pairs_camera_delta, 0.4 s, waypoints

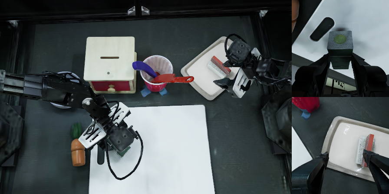R 230 -72 857, -59 -8 80, 52 -80 30, 55. L -87 132 815, 26 64 73, 71 -64 31, 35. Camera 866, 0 -35 -94

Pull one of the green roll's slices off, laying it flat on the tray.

R: position x=-24 y=+49 z=-1 rotation rx=+2.4 ry=-12.2 rz=-7.2 grip=+1 | L: position x=+52 y=-13 z=-2 rotation rx=+3.1 ry=-3.6 rz=-13.7 grip=-10
